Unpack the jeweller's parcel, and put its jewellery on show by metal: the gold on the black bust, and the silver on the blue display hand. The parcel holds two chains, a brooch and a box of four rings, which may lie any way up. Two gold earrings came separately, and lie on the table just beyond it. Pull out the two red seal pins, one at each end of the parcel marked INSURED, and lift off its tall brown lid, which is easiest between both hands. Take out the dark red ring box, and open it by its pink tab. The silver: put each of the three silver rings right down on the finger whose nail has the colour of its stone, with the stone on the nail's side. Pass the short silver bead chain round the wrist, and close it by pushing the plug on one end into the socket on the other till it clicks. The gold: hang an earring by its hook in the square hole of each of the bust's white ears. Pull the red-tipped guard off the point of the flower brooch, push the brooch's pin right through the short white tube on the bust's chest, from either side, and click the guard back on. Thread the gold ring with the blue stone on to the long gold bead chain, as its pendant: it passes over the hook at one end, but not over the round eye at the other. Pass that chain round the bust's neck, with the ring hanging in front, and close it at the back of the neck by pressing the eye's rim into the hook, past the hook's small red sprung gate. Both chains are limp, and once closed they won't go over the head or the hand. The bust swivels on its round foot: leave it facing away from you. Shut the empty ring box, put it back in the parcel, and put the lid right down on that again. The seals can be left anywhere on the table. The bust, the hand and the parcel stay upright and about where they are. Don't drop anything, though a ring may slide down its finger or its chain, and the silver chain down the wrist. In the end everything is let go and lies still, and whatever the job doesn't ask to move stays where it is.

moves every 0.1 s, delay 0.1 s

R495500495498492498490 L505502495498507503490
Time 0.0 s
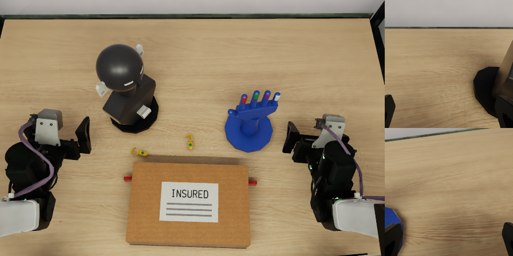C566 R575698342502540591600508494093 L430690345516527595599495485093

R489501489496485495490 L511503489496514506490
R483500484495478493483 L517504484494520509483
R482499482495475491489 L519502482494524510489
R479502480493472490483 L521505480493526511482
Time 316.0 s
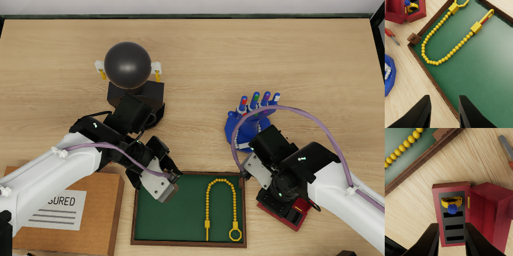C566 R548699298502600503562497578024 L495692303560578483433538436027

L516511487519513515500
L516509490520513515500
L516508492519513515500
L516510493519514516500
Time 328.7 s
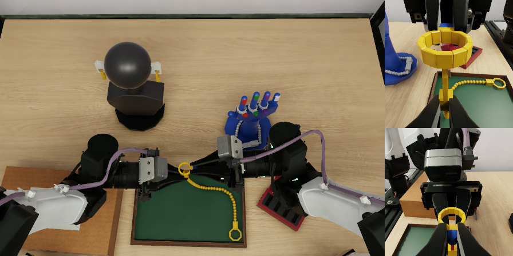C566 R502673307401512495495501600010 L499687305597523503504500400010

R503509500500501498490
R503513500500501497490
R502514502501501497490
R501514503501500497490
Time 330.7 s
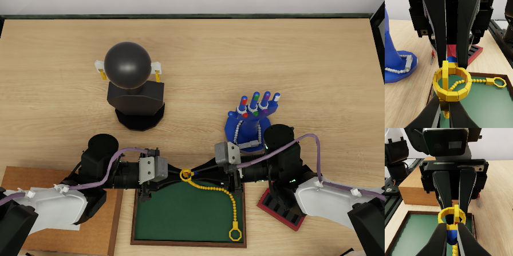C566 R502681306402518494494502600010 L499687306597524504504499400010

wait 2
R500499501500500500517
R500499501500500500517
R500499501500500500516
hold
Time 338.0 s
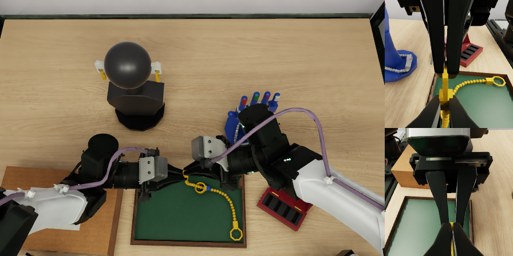C566 R499679307411546494494501600003 L499688306597524504504499400010

L501498500
L501498499
L500498499
L500498499
L500498499
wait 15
R499500500500500500524
R500501500500500500524
R500501500500501500520
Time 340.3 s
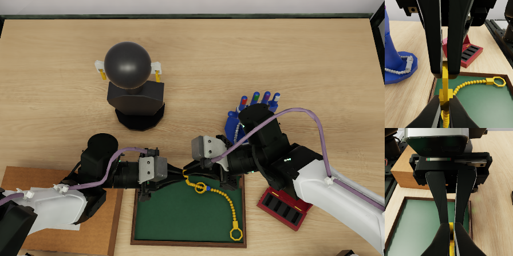C566 R498678307411545495494500600015 L499687305597523503503501400010

R501504498 L500503502
R502506497 L500504503498497501490
R503507497 L499504504497497501490
R517503495499498497500 L499504504498497501490
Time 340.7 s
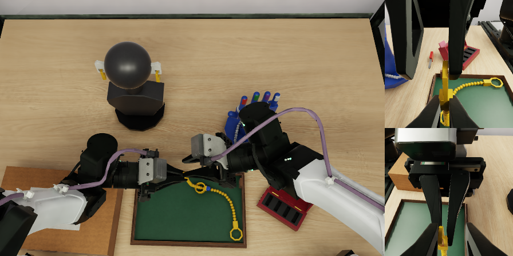C566 R498677308410544496495498600026 L499686305598521501501502400010

R531499494501495495500 L499505504497497502490
R532499492502494494500 L500505503497497502490
R526503488505489492500 L500505503498497502490
R515509481508483490500 L499504502498498501490
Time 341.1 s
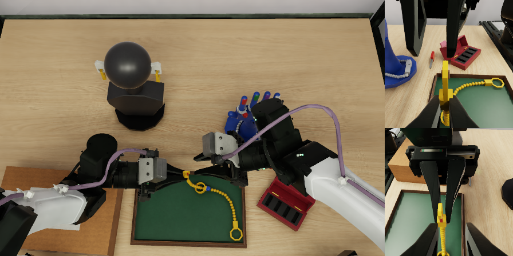C566 R506676309413548498495495600026 L499686305598522503503502400010

R512516477510479487500 L499503502
R512521477511478485500 L499503500
R513526478511478483500 L500502499
R514529477511477482500 L500502499
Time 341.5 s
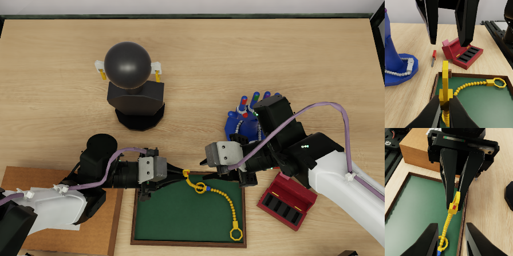C566 R508678306419558491477483596026 L499686306597522504504501400010

R514528477512477482500 L500502499
R515527478513477482500 L500502499
R515526478513478481500
R516526479512478481500
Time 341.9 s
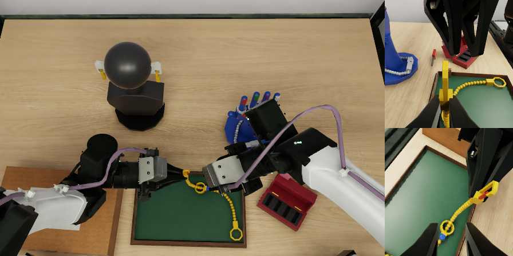C566 R511683302429569486460476588026 L499687306597523504504500400010

R516525480512478481500
R517524481512478481500
R517524482512478481500
R517524482512478481500
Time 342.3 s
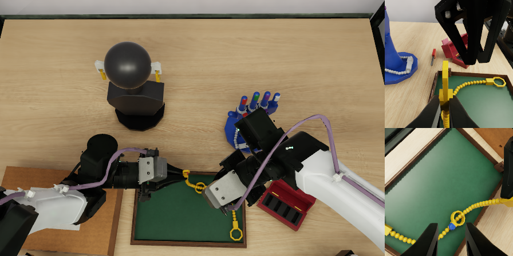C566 R514689297445582486438471573026 L499687306597523504504500400010

R518523483513479481500
R519524482513479480500
R521524481512479480500
R524525480512479479500
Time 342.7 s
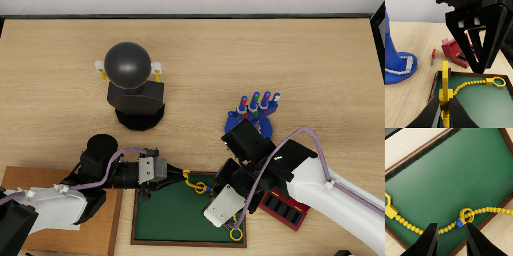C566 R516693294459591490422471555026 L499687306597523504504500400010

R525524481512479479500
R525524481513479479500
R525522482512481480500
R524520485511483482500
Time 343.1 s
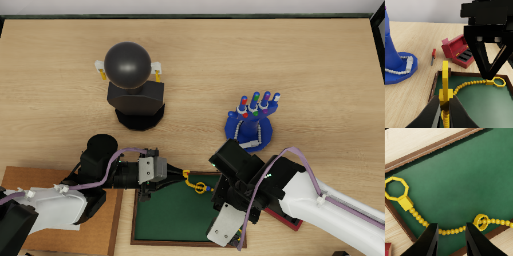C566 R519698290473596496411476538026 L499687306597523504504500400010

R521517489509485484500
R518513493506489488500
R516512493505490489500
R515512492505491489500
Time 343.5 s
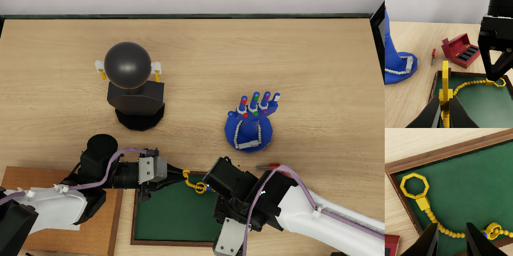C566 R522701287483598503405483525026 L499687306597523504504500400010

R515512491506489489500
R515512490506489488500
R515511492505490489500
R513508494503493491500
